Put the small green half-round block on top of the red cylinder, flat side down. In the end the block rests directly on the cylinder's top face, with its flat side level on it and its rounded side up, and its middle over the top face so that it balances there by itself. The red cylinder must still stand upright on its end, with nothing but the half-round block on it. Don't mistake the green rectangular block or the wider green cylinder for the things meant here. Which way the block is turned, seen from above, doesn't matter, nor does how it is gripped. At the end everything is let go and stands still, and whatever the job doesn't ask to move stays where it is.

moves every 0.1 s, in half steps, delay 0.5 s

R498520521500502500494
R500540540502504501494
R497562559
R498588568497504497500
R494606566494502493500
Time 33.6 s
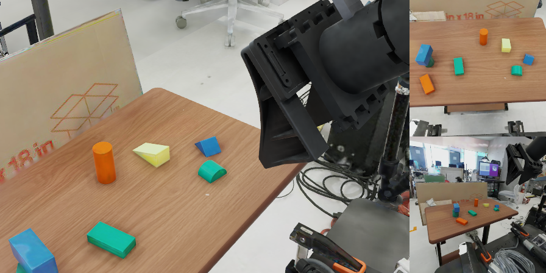C537 R517574347443569545563501578074

R491592546494498493500
R492586544495498496500
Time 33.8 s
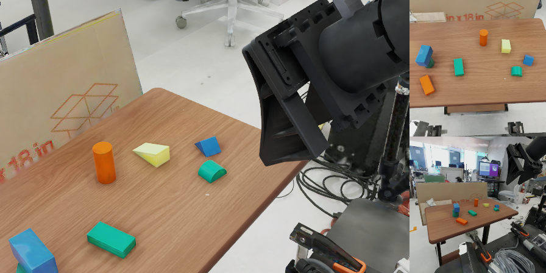C537 R517573348443568546563501577068

R490584548
R492594559496500499500
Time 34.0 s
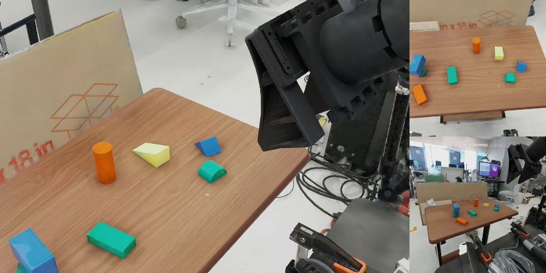C537 R518574353443565550566500575069

R496590545493500495500
R494592543493500495500
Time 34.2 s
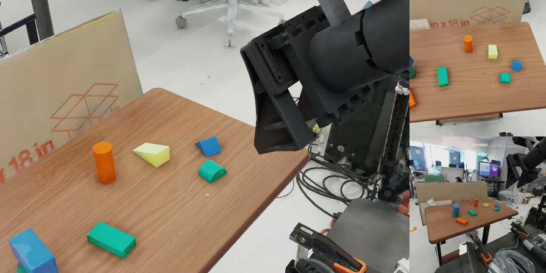C537 R517580358445566551568500574069

R491590546
R492600555494500498500
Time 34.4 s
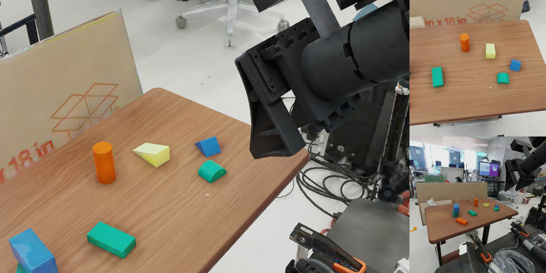C537 R517583362445565552568500573069

R498594540493500495500
R497594537493500495500
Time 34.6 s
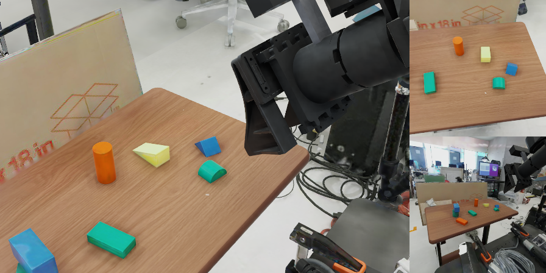C537 R516588367445565553569499572069

R493592540494500498500
R492598550
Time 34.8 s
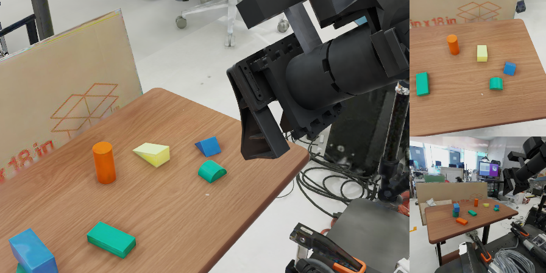C537 R515591371446565553570499572069

R496590539494500498500
R492576533494500498500
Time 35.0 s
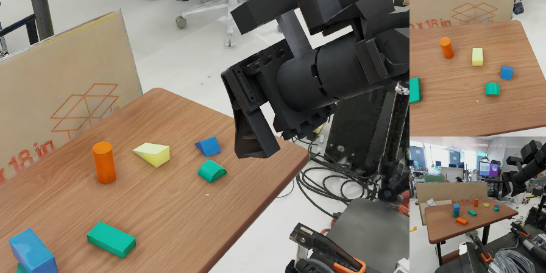C537 R514596376446564554571499571069

R484556530
R483552532498500499500
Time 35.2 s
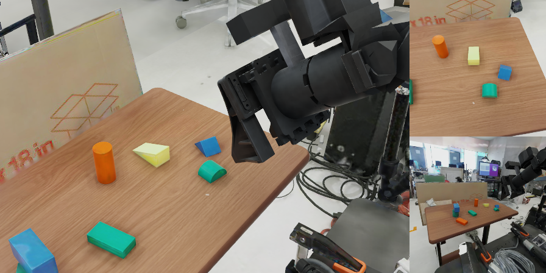C537 R513600379447564555571499570069

R485548528
R491544524
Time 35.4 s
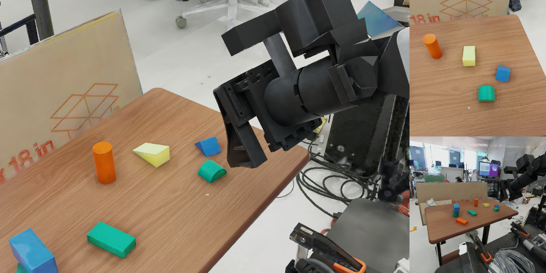C537 R513607383448565555572499569069

R494540521498502499500
R495540518
